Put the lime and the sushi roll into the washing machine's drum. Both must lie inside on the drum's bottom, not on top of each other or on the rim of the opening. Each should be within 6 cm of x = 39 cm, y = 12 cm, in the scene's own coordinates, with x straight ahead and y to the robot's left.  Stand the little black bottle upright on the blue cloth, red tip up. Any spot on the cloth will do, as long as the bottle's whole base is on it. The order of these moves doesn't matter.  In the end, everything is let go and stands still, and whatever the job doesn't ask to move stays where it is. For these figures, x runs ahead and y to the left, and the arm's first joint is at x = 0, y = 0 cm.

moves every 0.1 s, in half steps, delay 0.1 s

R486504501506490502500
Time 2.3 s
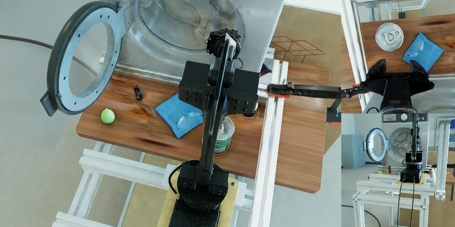C559 R527686374498599485406504535050

R470508498512482505500
R448512497520468509500
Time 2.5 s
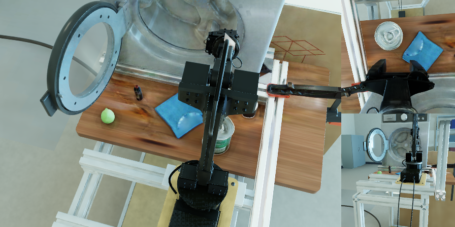C559 R525687374499599488405503531050

R432514496525460513500
R426516494525456515500
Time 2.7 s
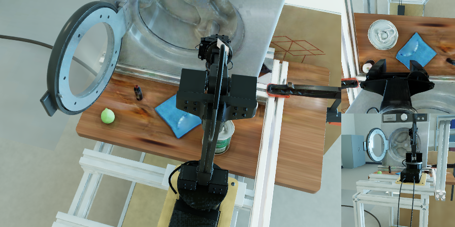C559 R520688375497600496402498518050

R423516492525454515500
R425516492525454517500
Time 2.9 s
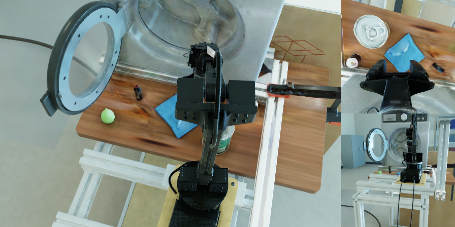C559 R512689375493600505400493501050

R425516492523454517500
R429516492523454517500
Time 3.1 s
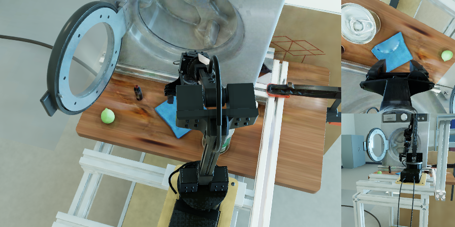C559 R504690375485598513402488482050

R427516492521454519500
R429518492521456519500
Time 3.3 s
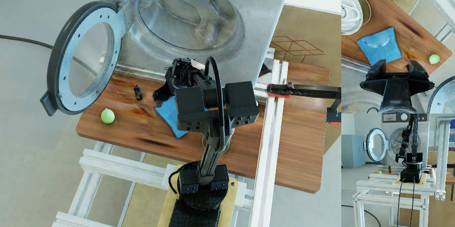C559 R496691375476595519408484464050

R431520492519456517500
R431528490517454515500
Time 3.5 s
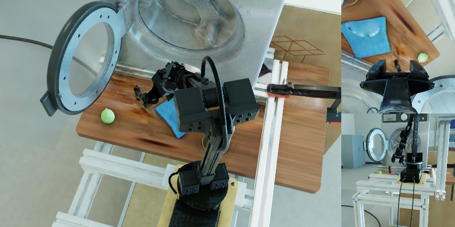C559 R488691375466591524417483446050

R429532490517452513500
R431538492515452509500
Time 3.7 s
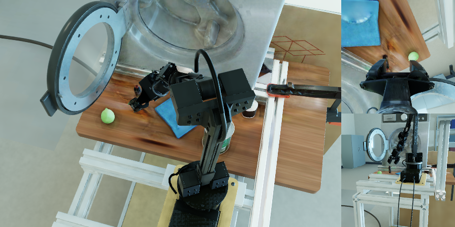C559 R480693375456586524430484430050

R432540494514452507500
R440540499512460503500
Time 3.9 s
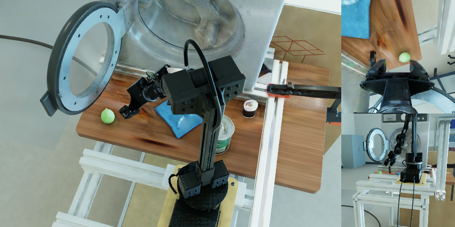C559 R472696373449583520445487417050

R450538501510468499500
R464532502508478498500
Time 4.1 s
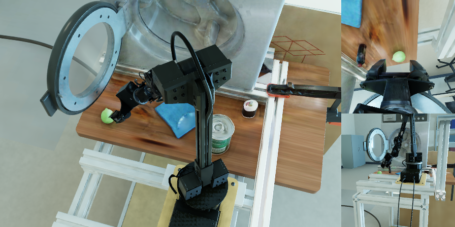C559 R466700373445582517458491410050

R476526501504484498500
R490516503502494498500
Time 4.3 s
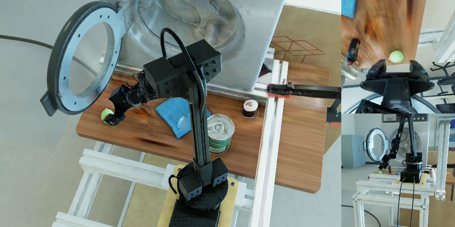C559 R462702373444582515466494406050

R500508502
R504504502
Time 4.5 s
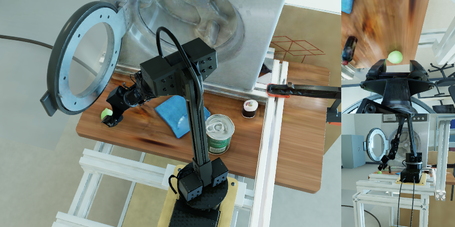C559 R461703373444582514468494405050

R504506502
R504504504
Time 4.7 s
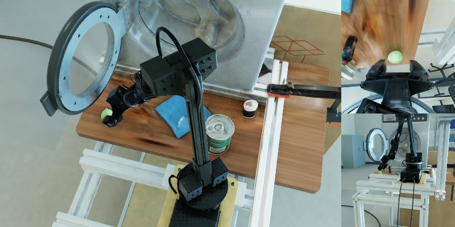C559 R461703373444582514468495405050

R504504502
R504504504
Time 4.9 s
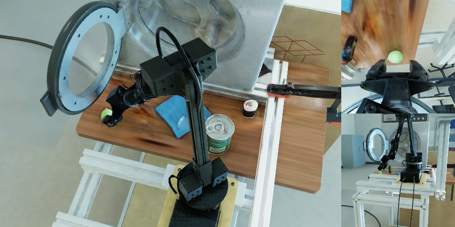C559 R461703373444582514468495405050

R504504502
R504504502
R504504502
R504504502
R504504502
R506506504
R498518504
R492526506498502500500
R492526502
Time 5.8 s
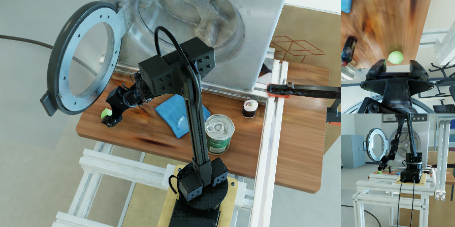C559 R460704374444581515467495406050

R494522502
R494518502
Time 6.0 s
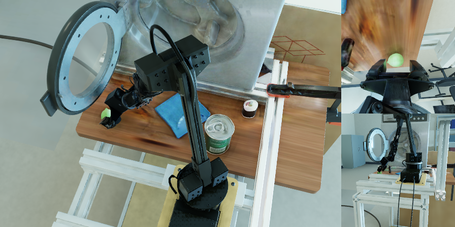C559 R459707374444581514467494406050

R494516502498500500500
R494516502
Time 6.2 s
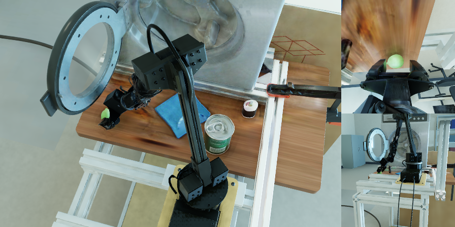C559 R458708374444581514468494406050

R494516502
R494516502498500500500
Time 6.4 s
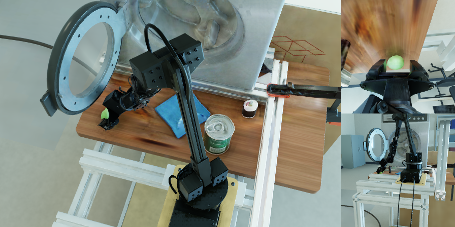C559 R458709374444581514468494406050

R498510502498500500472
R500506500498500500472
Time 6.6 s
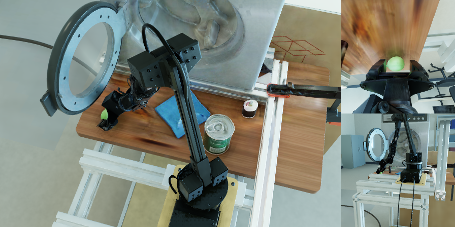C559 R457710375444582513468493405044

R500502502498500500485
R502502502498502500486
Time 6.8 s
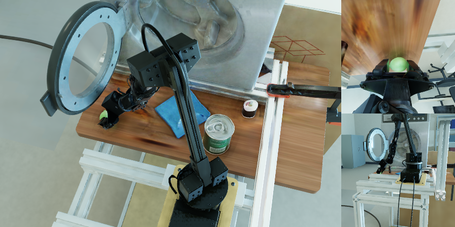C559 R457710375444582513468493405037

R502502500500502500486
R502502502500502500486
